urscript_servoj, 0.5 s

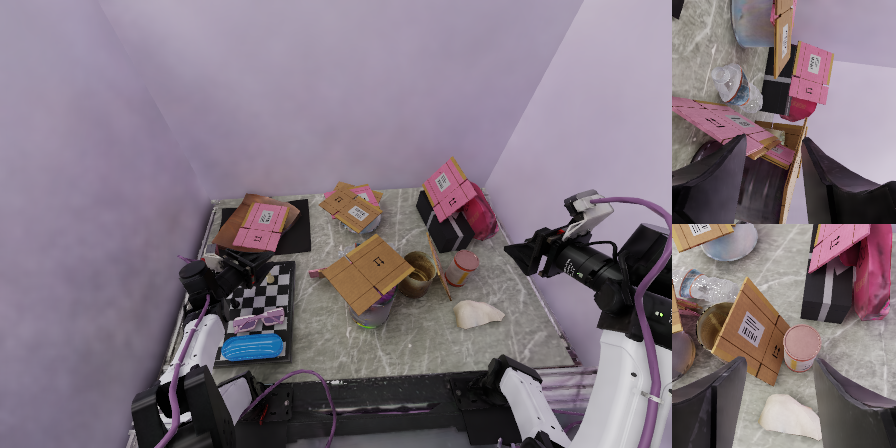R joints -31 46 73 -55 -44 -21, 220 -313 347, 90 26 -34, 28 -96 0, 48. L joints 20 67 27 18 49 -72, 321 261 184, 83 -51 -23, 18 -15 97, 40. Camera -82 72 826, 63 -1 -78, -5 -100 -3
servoj([-0.5466, 0.8006, 1.2674, -0.9640, -0.7686, -0.3583]) # right
rq_move(117) # right
servoj([0.3574, 1.1662, 0.4692, 0.3144, 0.8594, -1.2480]) # left
rq_move(140) # left

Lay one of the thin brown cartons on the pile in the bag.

servoj([0.2723, 1.0401, 0.3205, 0.5067, 1.0551, -1.3863]) # left
rq_move(139) # left
